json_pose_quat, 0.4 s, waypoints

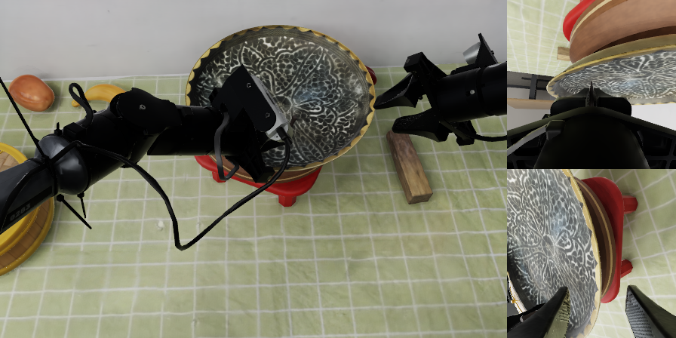R 371 -199 214, 33 62 -71, -31 -64 -70, 41. L 351 -46 199, 33 -75 -57, 92 40 0, 5. Camera -11 -2 709, 52 -1 -86, -3 -100 -1
{"right": {"position": [0.371, -0.199, 0.214], "rotation": [0.368, -0.900, 0.215, -0.098], "gripper": 0.041}, "left": {"position": [0.351, -0.046, 0.199], "rotation": [0.389, 0.483, 0.742, -0.255], "gripper": 0.005}}

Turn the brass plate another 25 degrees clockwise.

{"right": {"position": [0.368, -0.194, 0.211], "rotation": [0.369, -0.903, 0.206, -0.079], "gripper": 0.040}, "left": {"gripper": 0.000}}
